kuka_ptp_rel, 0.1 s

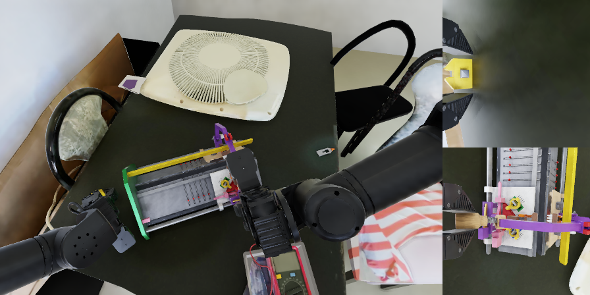R joints -108 -29 114 -133 -150 -9 -77, 381 -25 144, 46 -2 -89, 19 -98 12, 23. L joints -107 64 -144 -112 -56 24 -57, 511 420 17, 63 38 -67, -52 86 0, 55. Camera 142 78 750, 57 -8 -82, -13 -99 0

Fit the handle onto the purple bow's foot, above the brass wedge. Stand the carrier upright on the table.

R: PTP_REL {A1 -1.68, A2 0.54, A3 1.63, A4 -0.75, A5 -0.97, A6 -1.67, A7 1.35}
R: GRIP(0.0)
L: GRIP(56.2)
